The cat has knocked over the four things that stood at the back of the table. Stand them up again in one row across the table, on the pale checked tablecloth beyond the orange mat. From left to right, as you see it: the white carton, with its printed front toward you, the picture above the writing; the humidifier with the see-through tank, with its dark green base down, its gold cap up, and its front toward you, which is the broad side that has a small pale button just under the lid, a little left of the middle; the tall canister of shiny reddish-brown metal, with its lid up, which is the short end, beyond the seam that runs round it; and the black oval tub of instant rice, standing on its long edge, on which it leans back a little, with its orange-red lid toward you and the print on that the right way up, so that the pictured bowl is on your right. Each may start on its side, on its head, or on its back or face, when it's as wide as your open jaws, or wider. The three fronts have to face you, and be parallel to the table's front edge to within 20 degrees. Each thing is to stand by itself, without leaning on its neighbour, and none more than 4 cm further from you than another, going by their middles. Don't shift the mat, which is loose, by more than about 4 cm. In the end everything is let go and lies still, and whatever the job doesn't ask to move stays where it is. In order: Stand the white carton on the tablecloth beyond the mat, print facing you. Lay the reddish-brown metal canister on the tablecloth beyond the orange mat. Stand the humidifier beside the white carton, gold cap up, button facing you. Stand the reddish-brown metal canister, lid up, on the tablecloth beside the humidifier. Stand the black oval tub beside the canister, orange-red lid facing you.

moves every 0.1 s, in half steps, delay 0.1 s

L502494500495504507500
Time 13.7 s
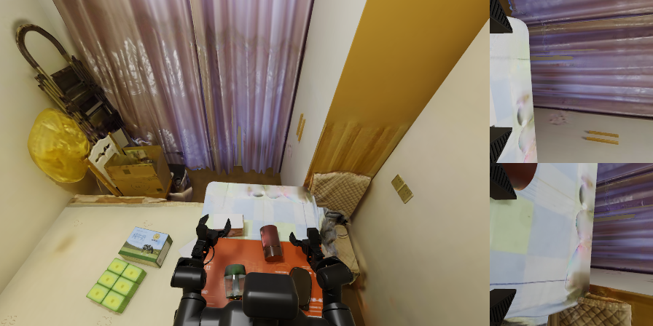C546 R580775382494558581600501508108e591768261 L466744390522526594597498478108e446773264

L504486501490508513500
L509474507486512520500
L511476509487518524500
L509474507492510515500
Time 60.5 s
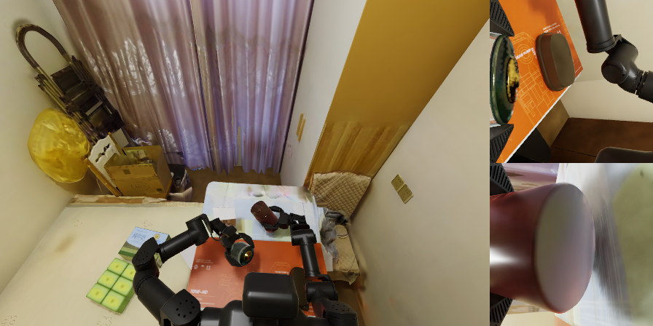C546 R524785413413528540459501409108e581757303 L508767339573553455443510418103e402721313

R509510495496502497500
R515510492495502495500
R519508492497500494500
R523508489497500494500
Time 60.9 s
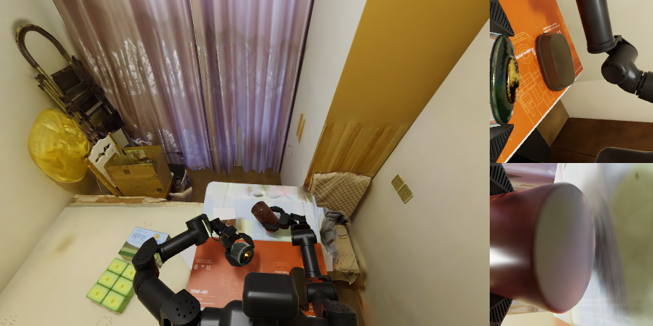C546 R526785412414530540458500409108e582757302 L508767339573553455443510418103e402721313

R523508489495500493500
R525508487495500493500
R525508487497500492500
R523508487497500492500
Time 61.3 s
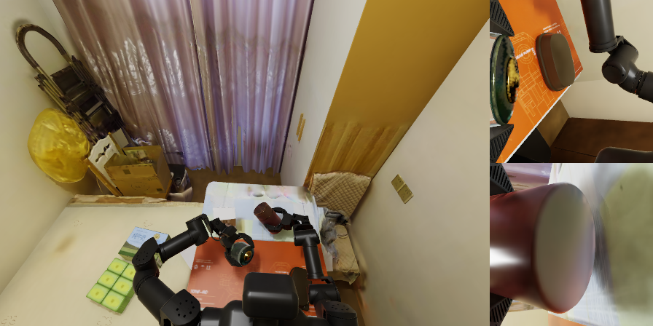C546 R530786410415535539458500409108e584758300 L508767339573553455443510418103e402721313

R523508489497500494500
R523510489497500494500
R525512489497500492500
R527514489497500492500
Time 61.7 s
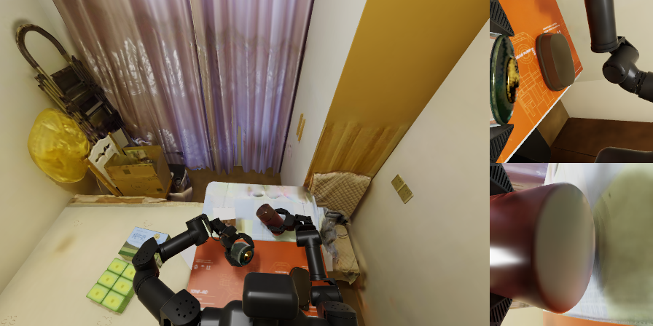C546 R534786408416538539458500409108e586758299 L508767339573553455443510418103e402721313

R523514489495500493500
R515514492495500495500
R513514492
R515516490498500496500
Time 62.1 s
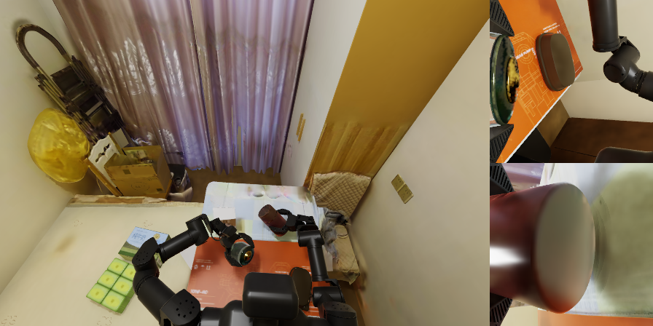C546 R537787407417541538458501409108e588758298 L508767339573553455443510418103e402721313

R517518490495500495500
R517520492495502495500
R517520492495502495500
R515522492495502495500
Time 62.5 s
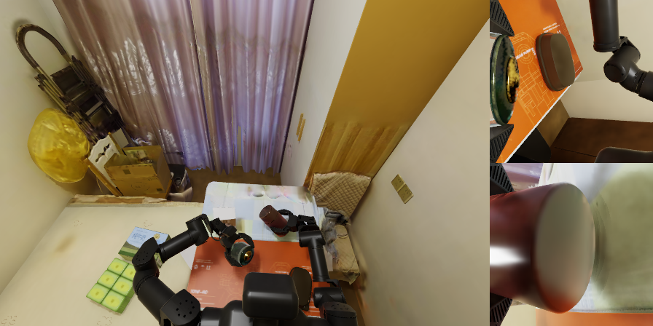C546 R539787406418542538459501409108e589758298 L508767339573553455443510418103e402721313

R515522492495502495500
R513520492496500497500
R511520493
R509520495496502497500
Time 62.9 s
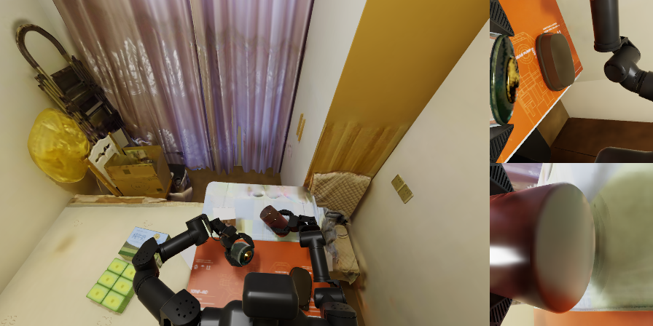C546 R540787405418543538459502409108e590758297 L508767339573553455443510418103e402721313

R509520495496502497500
R507520495
R507520495
R507520495
R507520495
R509520495
R507520495
R507520495
R507520495
R507520495
R504506498498500498500
R498494502500498500500
R493482505502500504500
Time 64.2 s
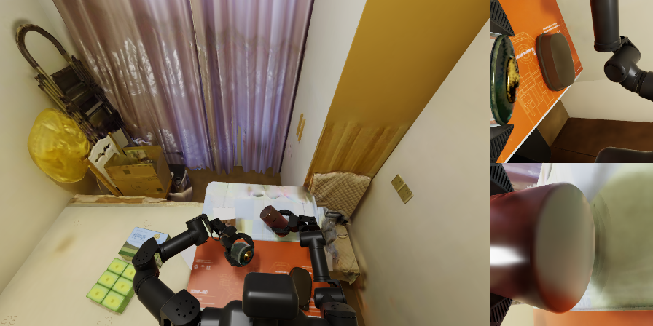C546 R540787405418543538459501409108e590758297 L508767339573553455443510418103e402721313

R487472506503500508500
R473470511505500511500
R466476518508500513500
R460484519508500515500
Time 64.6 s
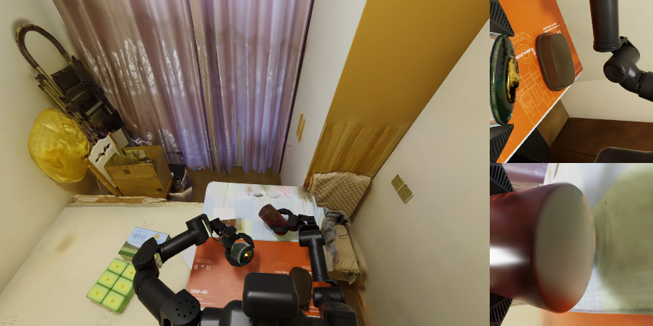C546 R537784407416539538459501409108e588758298 L508767339573553455443510418103e402721313

R460488519506500515500
R462490519506500515500
R462488519506500515500
R470492516506500513500
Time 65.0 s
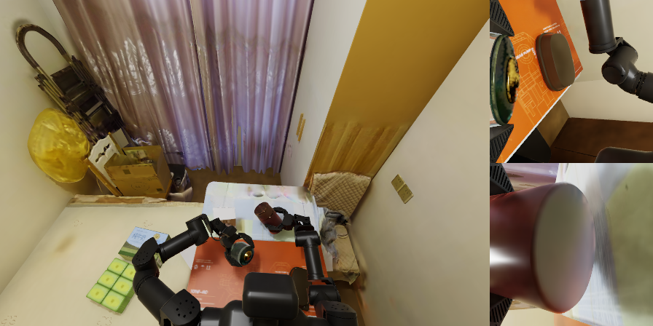C546 R529783410413529540458500409108e583758300 L508767339573553455443510418103e402721313

R477492513505500511500e473498509
R491498507503500508514e479498507
R495500505
R500502504
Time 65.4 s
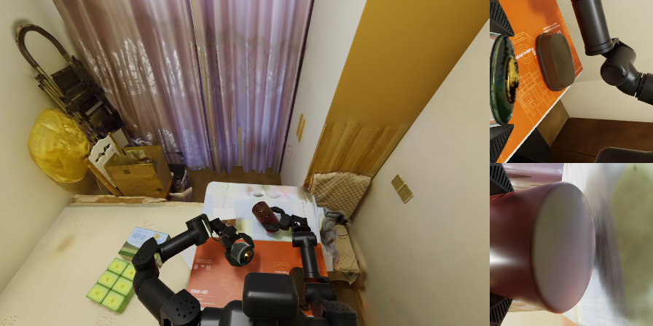C546 R525784412411522540459500409108e579757302 L508767339573553455443510418103e402721313

R500510500
R500510500
R500510500
R502504500
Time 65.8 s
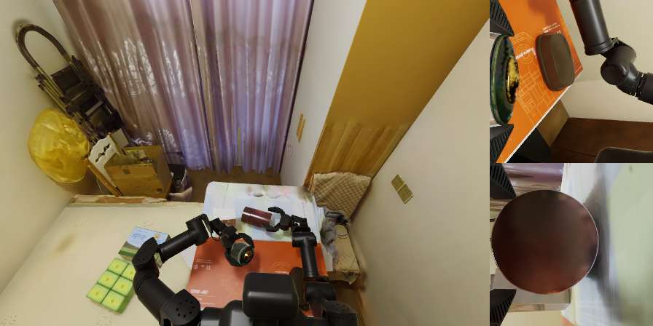C546 R525785412411521540459500409108e579757302 L508767339573553455443510418103e402721313

R506502497
R510500497
R511502495
R513504492500502498500
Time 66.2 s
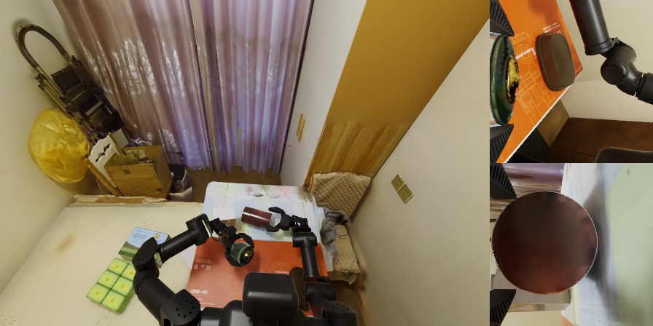C546 R526785412411521541458500409108e580757302 L508767339573553455443510418103e402721313

R515504492
R515506492
R517504492498500498500
R517504492
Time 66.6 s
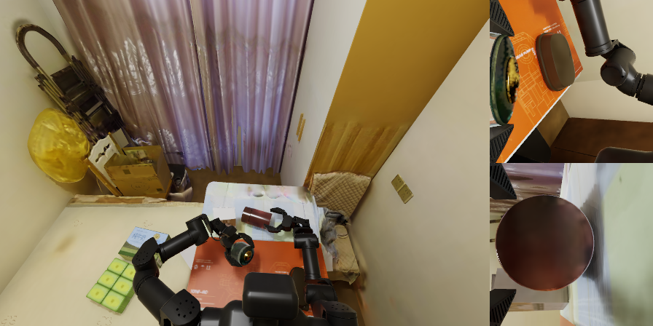C546 R529785410412522541458501409108e581758300 L508767339573553455443510418103e402721313

R515504492
R509504493
R509504495498500498500
R513504494
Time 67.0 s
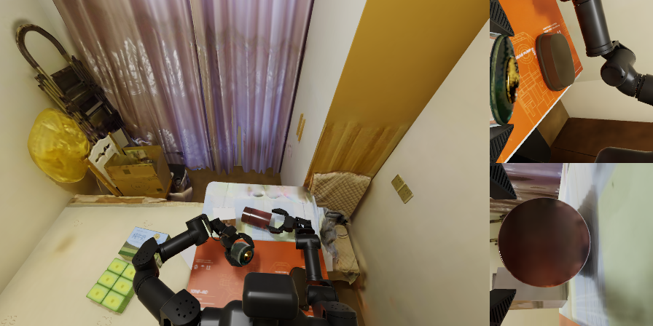C546 R531785409412523541458500409108e582759299 L508767339573553455443510418103e402721313

R513506494498500496500
R509508495
R503504496
R501504496
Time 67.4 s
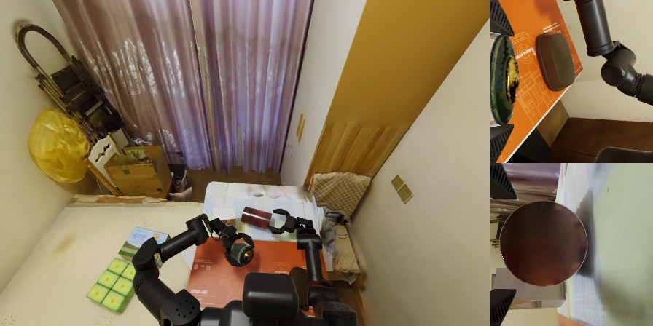C546 R533786409412524541458500409108e583759299 L508767339573553455443510418103e402721313

R502504498
R502504498
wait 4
R507494495
R515482492
R529466488
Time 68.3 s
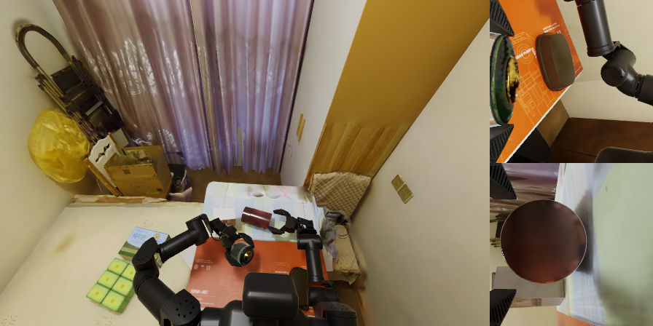C546 R534785408412525541458500409108e583759298 L508767339573553455443510418103e402721313

R534458484
R518442480509492493500
R497426476516486486500
R480430466520482481500
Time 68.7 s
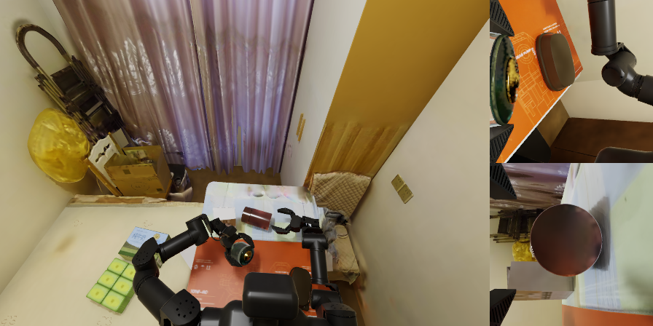C546 R539777404412526539460502408108e586760296 L508767339573553455443510418103e402721313

R472442455524478481500
R469460447524476481500
R469468447524478479500e534498486
R467474444522478479500e540496485
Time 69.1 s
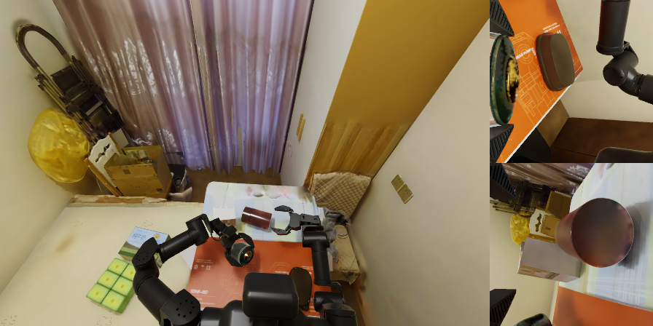C546 R533764395410533530477524405108e590760294 L508767339573553455443510418103e402721313

R467478442524476479500
R464484440524476479500
R467486442522478479500
R466488440522478479500
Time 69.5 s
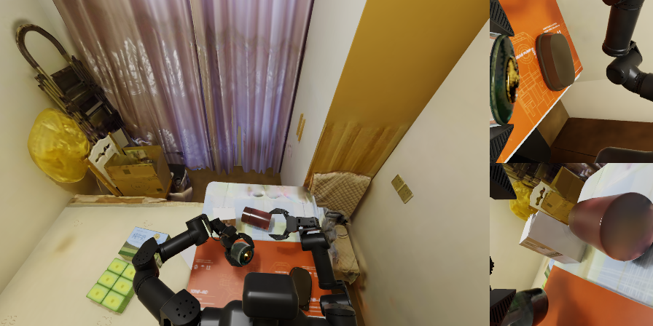C546 R527760383412542522497541409108e596760291 L508767339573553455443510418103e402721313

R466488440524476479500e535490494
R464492440524476479500e540486495
R467494442524476479500
R464494440524476481500
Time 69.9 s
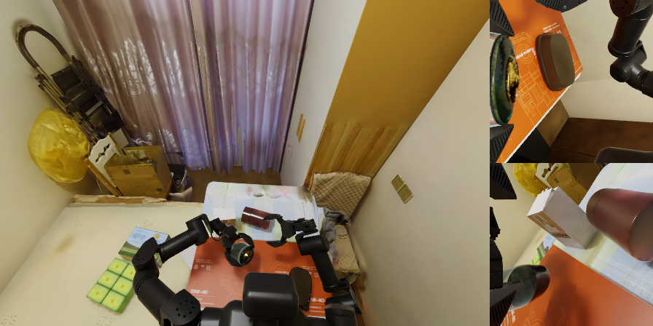C546 R520758371416552515519554418108e602758290 L508767339573553455443510418103e402721313

R467494442524476481500
R467498442524476479500e538476511
R467498442524476479500e542468517
R471502445522478479500
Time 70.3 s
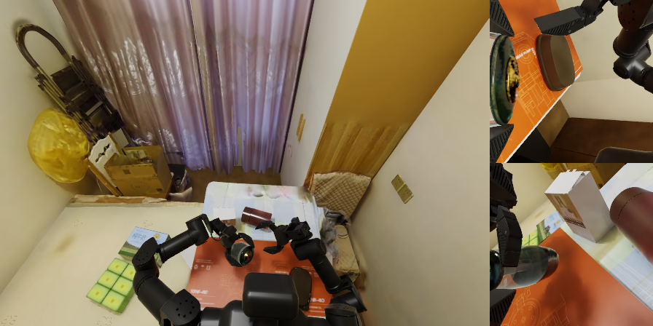C546 R514757359422562511540562433108e607755290 L508767339573553455443510418103e402721313

R472500451520480483500
R479500464515484488500e527472519
R484502472511488491500e531466522
R491506477511488489500
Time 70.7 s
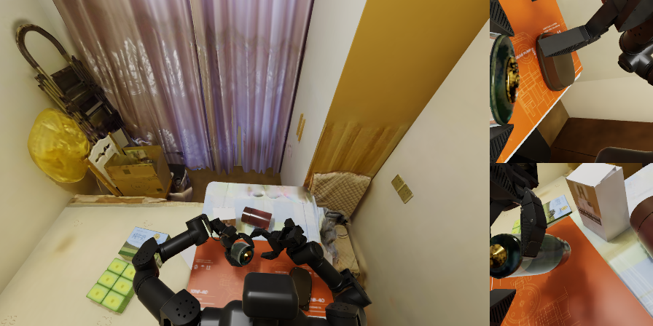C546 R509758351428569510554565446108e611751294 L508767339573553455443510418103e402721313

R487504477511488491500
R488502483509492493500e516476518
R490500483507492493500e521470520
R497502490505496495500
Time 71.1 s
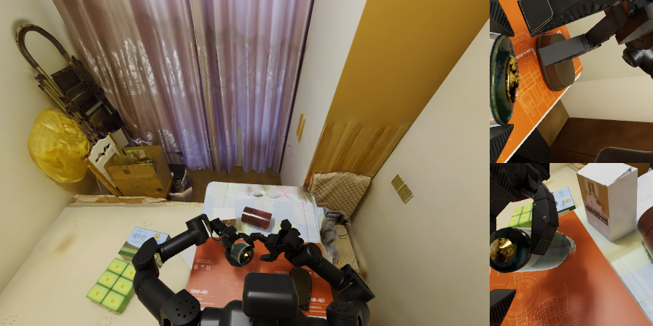C546 R507759347432572510561564454108e614747297 L508767339573553455443510418103e402721313

R495502493505494495500
R495508491507492493500e510480515
R493506489509492493500e512474519
R497506492505494495500
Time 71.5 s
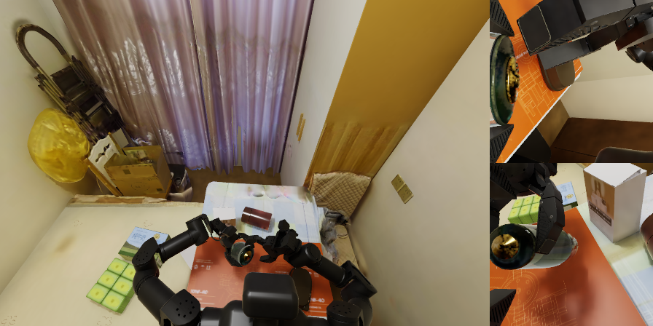C546 R506760345434575511566564460108e616743299 L508767339573553455443510418103e402721313

R496502497
hold
hold
hold
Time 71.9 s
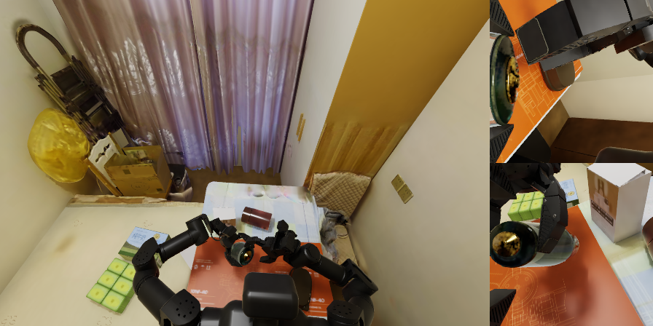C546 R506760344435576511568563462108e616742300 L508767339573553455443510418103e402721313

R484518504500502498500
R468536506
R460544503
R460546503
R468538502e483504510
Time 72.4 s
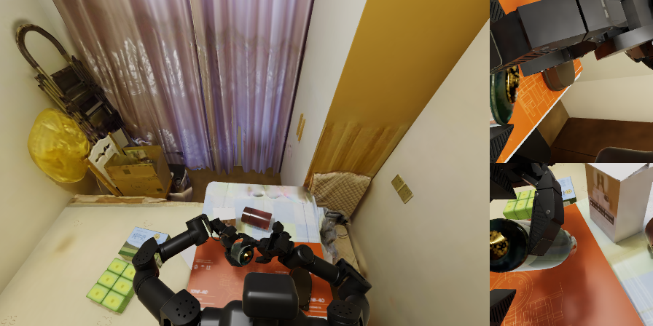C546 R500767346436576512568563462108e613744302 L508767339573553455443510418103e402721313

R476528499e491500509
R488516501
R492510501
R496504500500500500460
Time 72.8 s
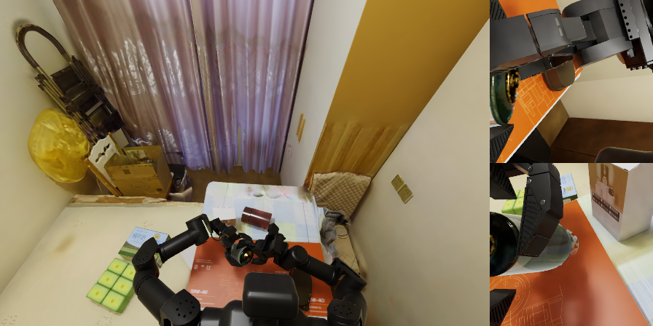C546 R496772346436576511568563462108e610745303 L508767339573553455443510418103e402721313

R498502500500500500460
R498500500500500500460
R498500500500500500460
R498500500500500500460
